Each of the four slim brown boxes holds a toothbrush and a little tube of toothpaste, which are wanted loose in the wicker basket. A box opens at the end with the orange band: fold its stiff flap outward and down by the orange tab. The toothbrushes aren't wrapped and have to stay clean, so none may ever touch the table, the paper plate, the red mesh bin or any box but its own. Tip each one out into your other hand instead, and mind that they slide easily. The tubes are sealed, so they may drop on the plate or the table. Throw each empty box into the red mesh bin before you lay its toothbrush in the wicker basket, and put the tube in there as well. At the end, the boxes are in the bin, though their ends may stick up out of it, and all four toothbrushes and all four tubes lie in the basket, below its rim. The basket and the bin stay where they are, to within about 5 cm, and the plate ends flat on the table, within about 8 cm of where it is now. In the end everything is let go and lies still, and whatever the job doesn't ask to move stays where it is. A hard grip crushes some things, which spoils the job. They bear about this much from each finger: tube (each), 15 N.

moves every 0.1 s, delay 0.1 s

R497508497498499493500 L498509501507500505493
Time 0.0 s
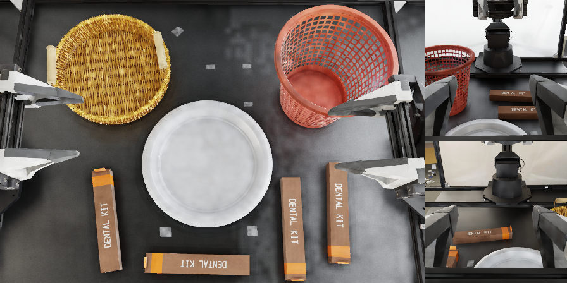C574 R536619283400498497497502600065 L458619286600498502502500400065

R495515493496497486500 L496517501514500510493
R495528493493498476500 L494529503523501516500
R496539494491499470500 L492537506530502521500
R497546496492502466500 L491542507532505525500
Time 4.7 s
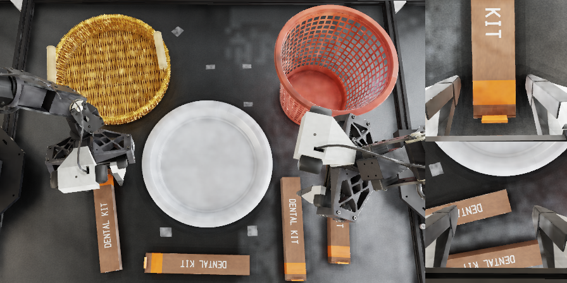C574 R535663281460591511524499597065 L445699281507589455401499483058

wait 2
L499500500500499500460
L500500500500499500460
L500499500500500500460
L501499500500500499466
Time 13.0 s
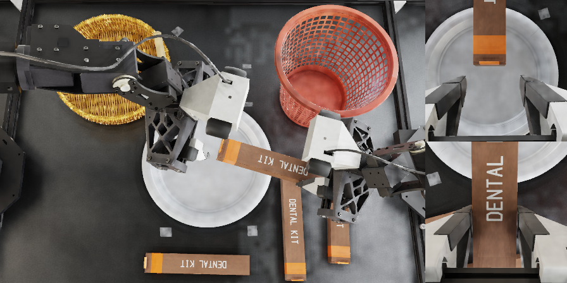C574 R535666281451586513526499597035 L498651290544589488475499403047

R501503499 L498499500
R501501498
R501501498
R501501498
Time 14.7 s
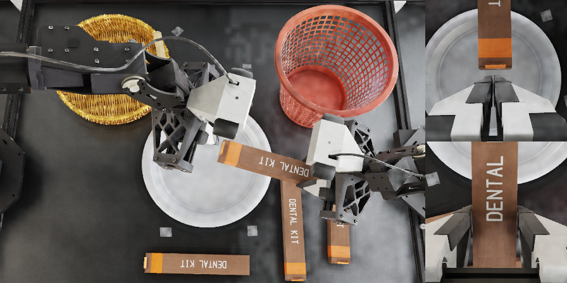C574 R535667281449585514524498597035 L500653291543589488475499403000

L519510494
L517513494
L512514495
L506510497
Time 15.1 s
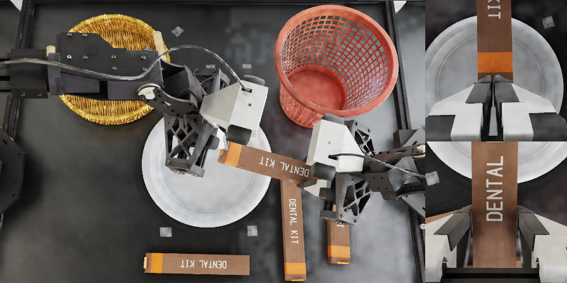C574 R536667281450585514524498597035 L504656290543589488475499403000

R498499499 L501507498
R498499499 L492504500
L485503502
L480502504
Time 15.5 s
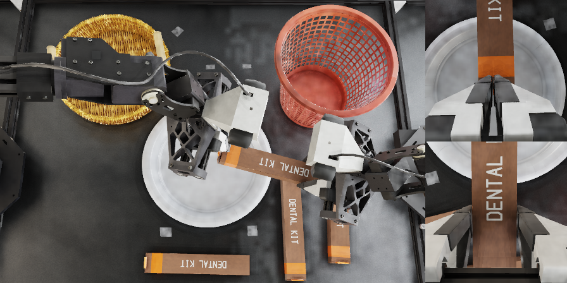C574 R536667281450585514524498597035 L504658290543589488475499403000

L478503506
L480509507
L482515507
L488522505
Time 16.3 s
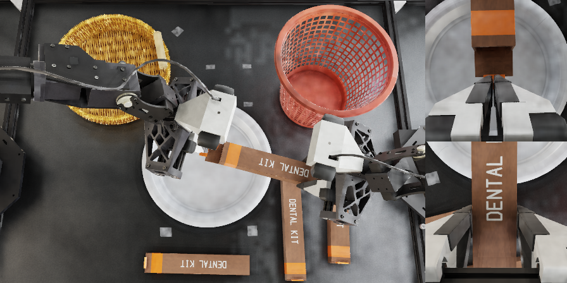C574 R536667281450585514524498597035 L496667291544589488475499403000

L502511499
L500506498
L500505499
L500505499
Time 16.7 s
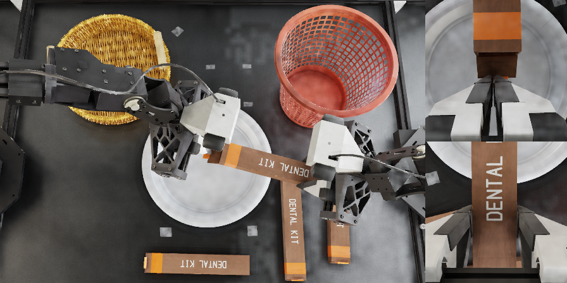C574 R536667281450585514524498597035 L497669292544589488476499403000

L499504498
L499503499
L499503499
L499502499
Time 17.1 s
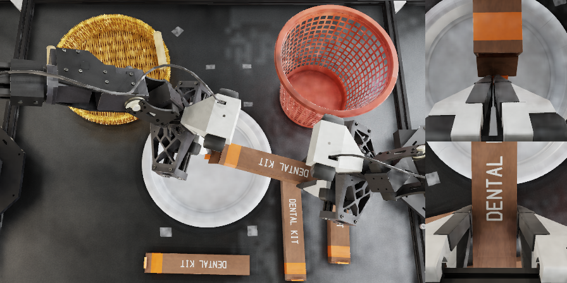C574 R535667281450585514524498597035 L497670292544589488475499403000

hold
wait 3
R500493501498500495490 L495507500
R500487501497500490490 L489515501
R499484502496501487490 L485530503
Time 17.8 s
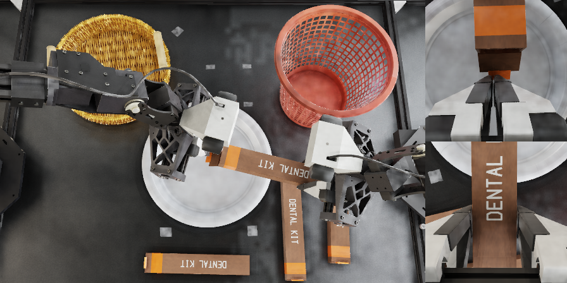C574 R535666280452587512523498597035 L496672291543589488475499403000

R499484503496502486490 L483541504
R498484502496502485490 L487546505
R498484502496501485490 L491546506
R497483503495501485490 L495535506
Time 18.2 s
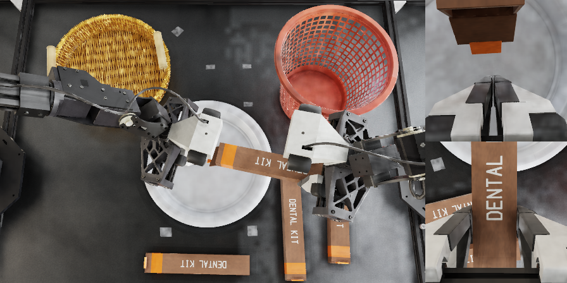C574 R534660281468594509523498597035 L491686290543589487473499404000

R497483503495501485490 L497525506
R496484503496501485490 L498513505
R496484503496501485490 L499506504
R495484503496501485490 L499501505
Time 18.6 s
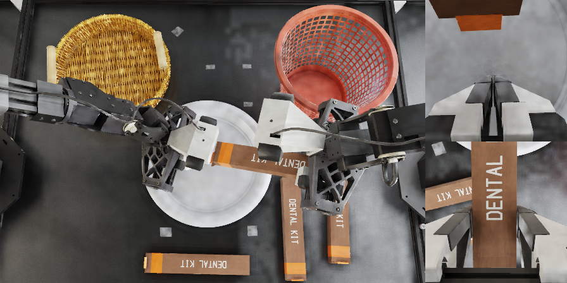C574 R533654281486599505524498597035 L490694291543589487474499404000

R494484503496500486490 L499500504
R497490502497500491490 L499500505
R500495502498500496490 L499500504
R501498502 L499500504
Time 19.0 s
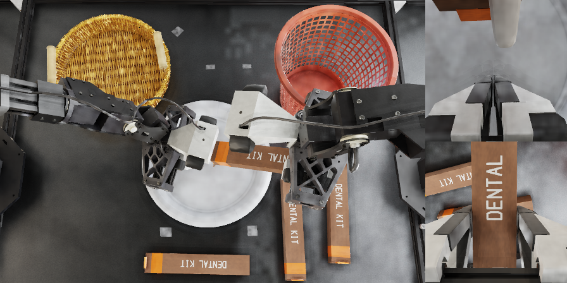C574 R531649282500600502524498597035 L490694291544589488474499403000

R501499501
R501499501
R501499501
hold
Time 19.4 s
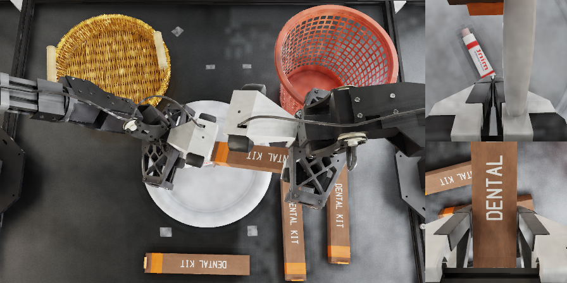C574 R531649282501600501524499597035 L490694292543589488475499403000

hold
R505509500501500506490
R510519498503500512490 L499499501
R513525497504500516490 L497499500
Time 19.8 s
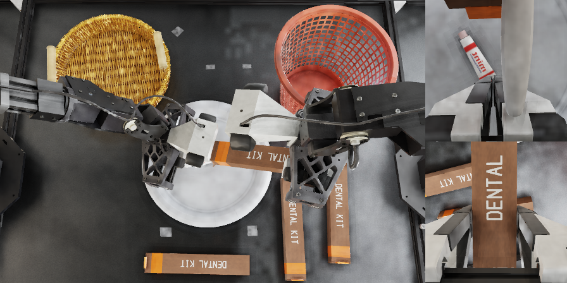C574 R531651282497600502524499597035 L490694292543589488475499403000

R513528495505499517490 L496500501
R512530495505499518490 L497498501
R511530495505499517490 L498497501
R507520496503499511490 L500497501
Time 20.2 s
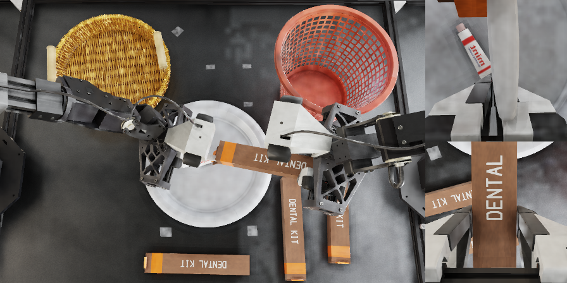C574 R534659282479597506525499597035 L489695292543590488475499403000

R504510497502498505490 L500497501
R503505498 L501497500
R504504498 L501497500
R503503498
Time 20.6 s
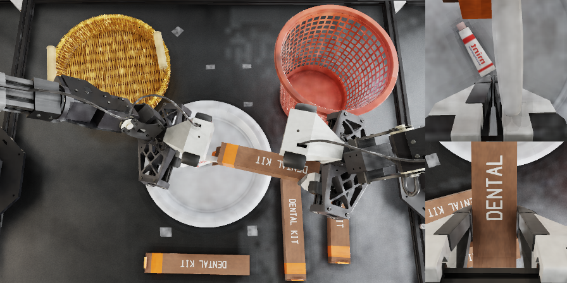C574 R535664281469595509525499597035 L488695292543590488475499403000

R503503498
R502502498
R501502499
R501501499
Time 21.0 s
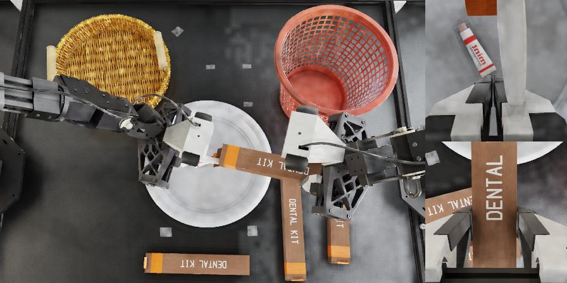C574 R536664281469595509524499597035 L488694292543589488475499403000

hold
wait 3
L499494501501500500540
L496489501500500500540
L494478501500500500540
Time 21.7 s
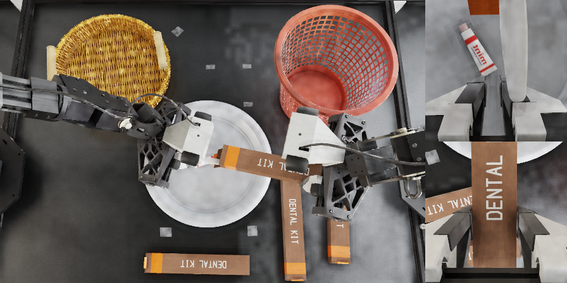C574 R536664281469595509524499597035 L488693293544589488475500403021

L492471501500499500529
L494467503500499501516
L495467503500500501506
L508471501
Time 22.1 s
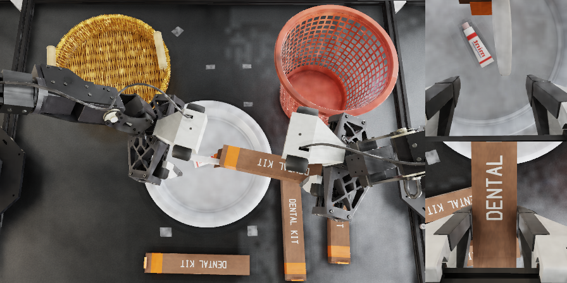C574 R536664281469595509524499597035 L486683292544589488475499403059

L519475498
L529481494
L534488491
L530494490
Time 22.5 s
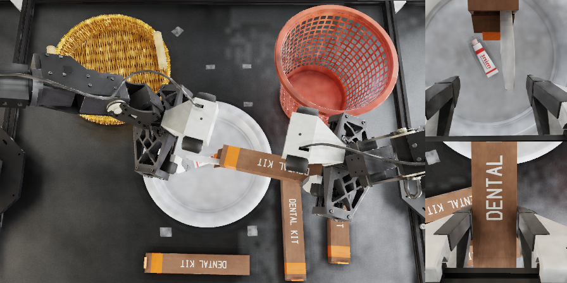C574 R536664281469595509524499597035 L492675292544589489476500403059

L525497492
L516499496
L508500498
L505501498
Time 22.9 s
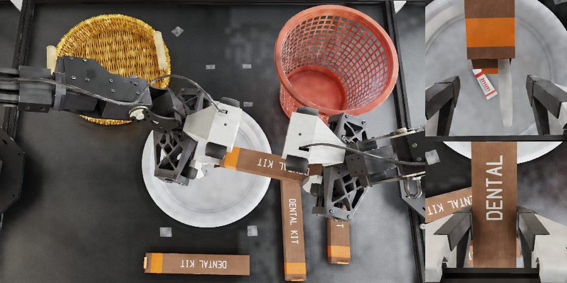C574 R536664281469595509524499597035 L498673290544589488475500403059

L504501498
L504500498
L504500498
L503500498
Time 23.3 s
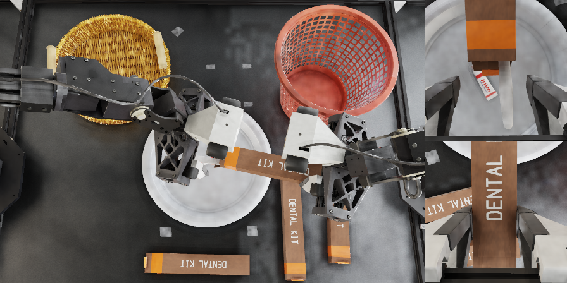C574 R536664281469595509524499597035 L499674290544589488475500403059

L502500499
hold
hold
hold
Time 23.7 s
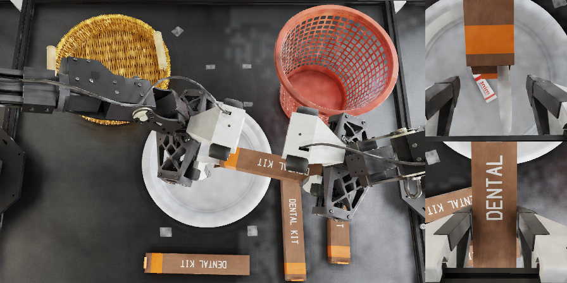C574 R536664281469595509524499597035 L499674290544589488475500403059

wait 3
L500500499500500500460
L499500497500500500460
L499500497500500500460
L499501495500500500474
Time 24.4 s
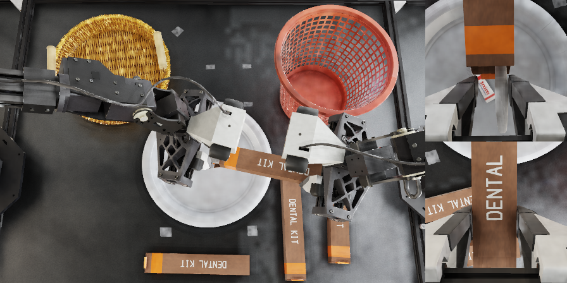C574 R536664281469595509524499597035 L499674290544589488475499403019

L498500497500500500488
L498500497500500500490
L498501498500500500490
L498501499500500500490
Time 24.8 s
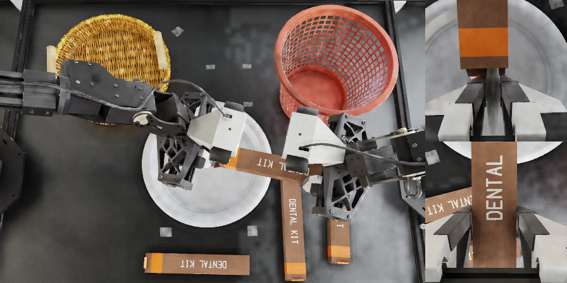C574 R536664281469595509524499597035 L499674289544589488475499403010

L498501500
L498501500
R506499498 L494500501
R511498497 L491498502
R525496493 L484499504
R536495491 L478501507
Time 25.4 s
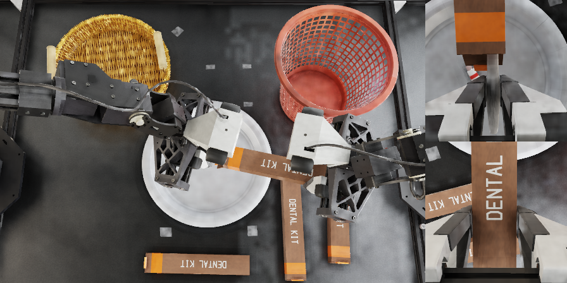C574 R539664280469595509524499597035 L497674288543589488475499403010

R545495489 L473503508
R548495489 L470503510
R543480493495506499490 L466494517498491500490
R536464497490513500490 L462486524496483501490
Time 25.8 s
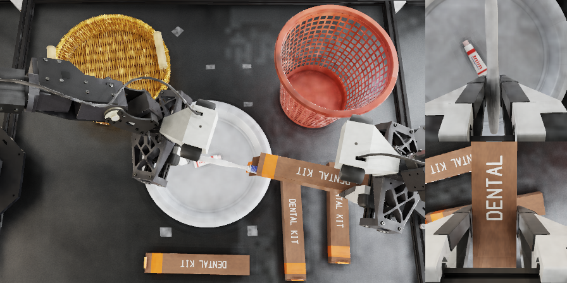C574 R551661276468594508525500597035 L490674290543589488475499403010

R523449503484521500490 L467480531494474502490
R510437504480525501490 L471479533492469503490
R502434510478529500490 L474484533492466504490
R499433513477529500490 L475489534492466505490
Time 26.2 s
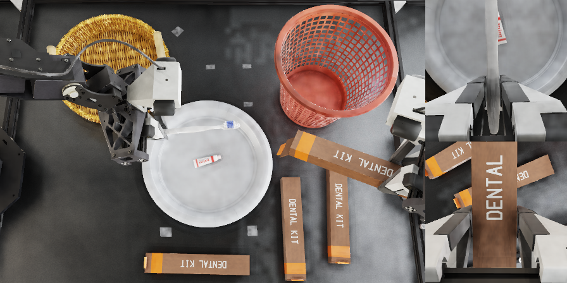C574 R561642276467594496548520586035 L478667300545589495509490401010

R498441521478531497490 L476494534493467505490
R497449528478533495490 L475497534493466506490
R496465536478534491490 L475501534494466506490
R495477542478534489490 L475503534494466506490
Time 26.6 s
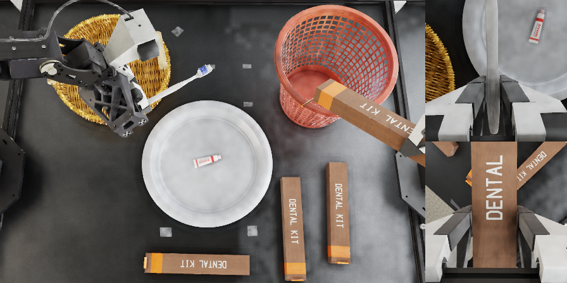C574 R561624282466593485573536558035 L471663310541591504546483413010

R495490547476532488490 L476506533495466507490
R495498550474530487490 L477510532495467508490
R495506551469527487490 L480515529495467510490
R495510549466523488490 L482518528495467510490
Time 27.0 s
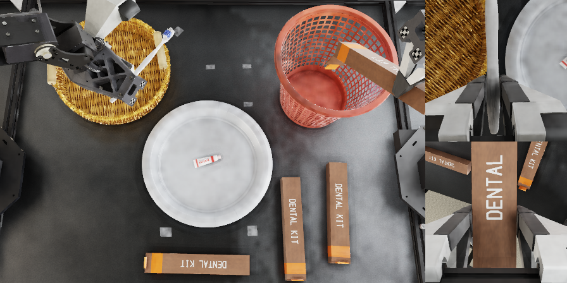C574 R559619301471591470594532507035 L462665321529595513583482448010

R496515547463519490490 L484524524496467512490
R496517545461515492490 L486530522496468514490
R497515535467510495490 L490528517498475513490
R498512526473507497490 L492524513499481511490
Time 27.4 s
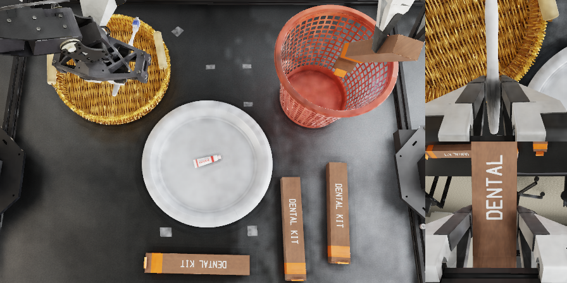C574 R558625317472575440595514474035 L456673328510598516599492488010

R499506514484503499490 L496514509500490507490
R499501507493501500490 L498507506500496504490
R500497502 L499503504
R500497501 L499502504
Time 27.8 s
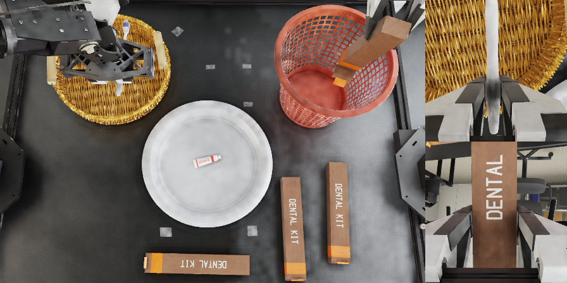C574 R557628322471565429595507468035 L455678330501599515600499500010

R500497501 L498502503
R500497501 L499501503
R500498501 L499501503
L499501503
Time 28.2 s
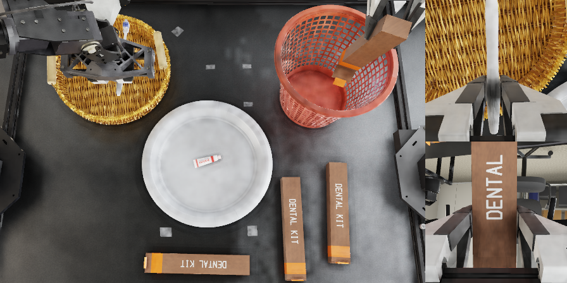C574 R557627322471564429595507468035 L455678330500599516600500500010

hold
hold
hold
hold
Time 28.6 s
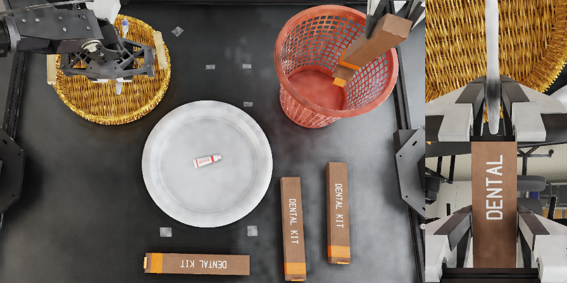C574 R557627322471563428595507468035 L455678331500599516600500501010

R500501500500500500524
R500501500500500500524
R500500501500500500520
R501498502
R503492506 L500511499
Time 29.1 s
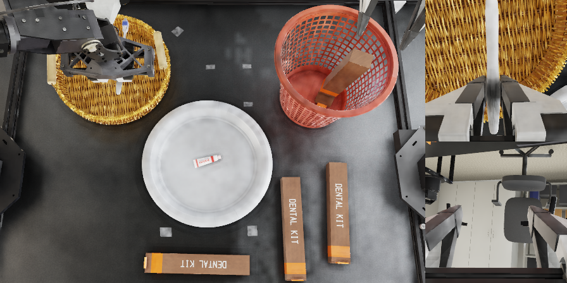C574 R557627322471563428595507468057 L455678331500599516600500501010

R504487509 L500521499
R506479514 L499533499
R508474517 L498541498
R506482512 L497536498
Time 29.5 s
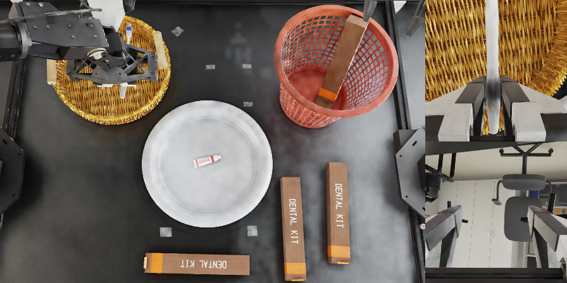C574 R558623325471563428595507468057 L456684332500599516600500500010

R503491505 L497527498
R500497501 L496515498
L496507498
L496504498
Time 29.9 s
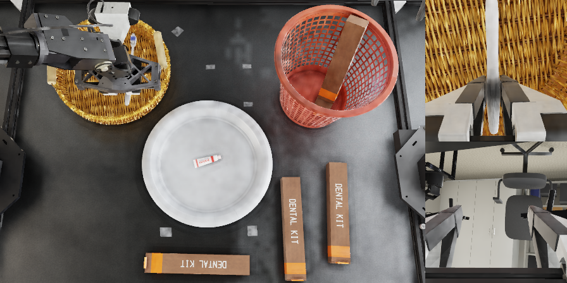C574 R560619328471563428594507468057 L456693332500599516600500500010

L496503498
L496502498
L497502498
L498501499
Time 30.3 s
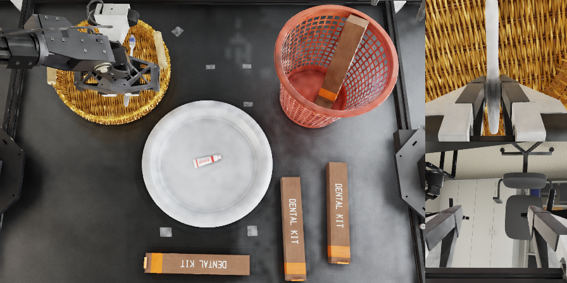C574 R560618328471563428594507468057 L455694331500599516600500500010

hold
hold
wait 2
R494508489504497499500 L500499500500500500518
R487515478508494498500 L500498500500500500518
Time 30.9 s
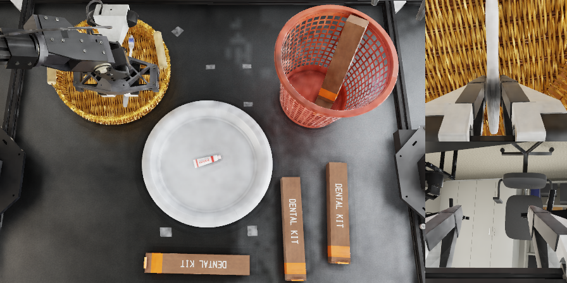C574 R560619328471564429594507468057 L455694331500599516600500500012

R479525463515487497500 L500497500500500500514
R474532454521481498500 L500496500
R473535450523476500500 L501496500
R474536451523474501500 L501497500
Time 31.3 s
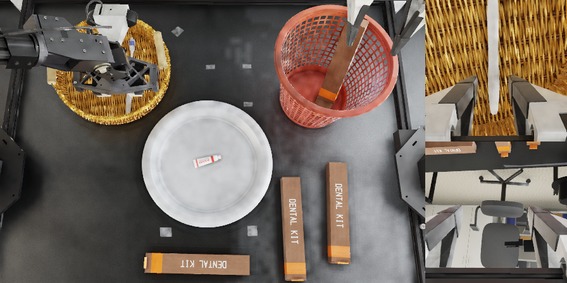C574 R553626318482575436598508481057 L455694331499599516600500501027

R475536454523473503500 L502497500
R475535456522472504500 L502497500
R475535457521471506500 L503482499500502500500
R474535457521470508500 L505467498500503500500
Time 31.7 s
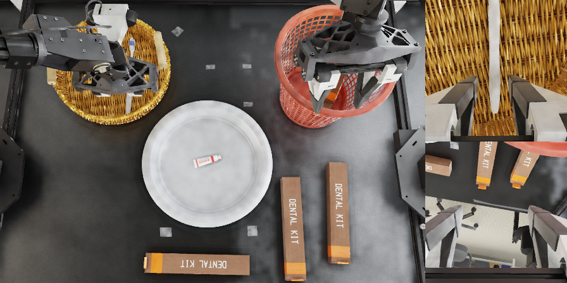C574 R543638301497589455598511517057 L454694331499599516600501501027

R474535458520470509500 L520459487499516502500
R474536458519469509500 L534460475497528503500
R473537458518469510500 L545474464496537504500
R472538458518469510500 L549486460495539504500
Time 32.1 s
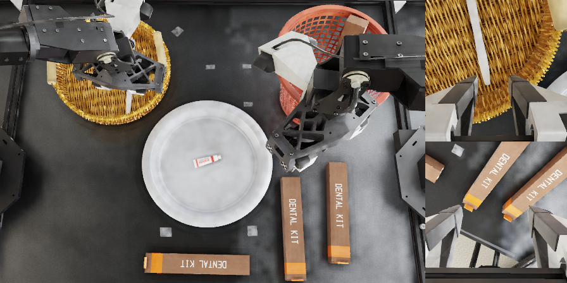C574 R532650282498598480580514558057 L460681326499599513598504479027

R472538458517470511500 L550498460495539505500
R471538457516470512500 L551501460495539504500
R470537457515470513500 L551502459495539503500
R470537457514469514500 L552502458495539502500
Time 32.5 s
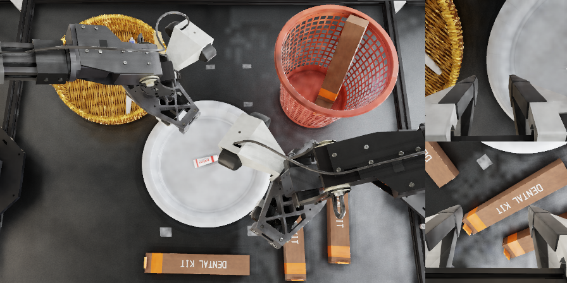C574 R522662266488599496552510585057 L477680313498600507575507434027

R470537456513469514500 L552507458495538500500
R469537455512470515500 L552513458494538499500
R474530463509475512500 L539524468496528499500
R478522470507480510500 L526532479497517498500
